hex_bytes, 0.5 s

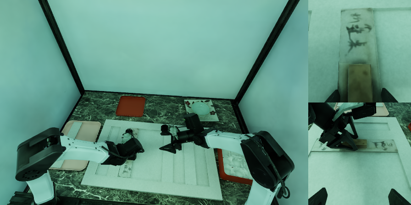R 51 704 410, -88 48 8, 9 0 100, 80. L -124 783 409, 7 77 64, 99 0 -11, 55. Camera 817, 1 72 70, 100 -1 0

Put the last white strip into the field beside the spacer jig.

7F28058057F77F380227E9D07C0621786874796682
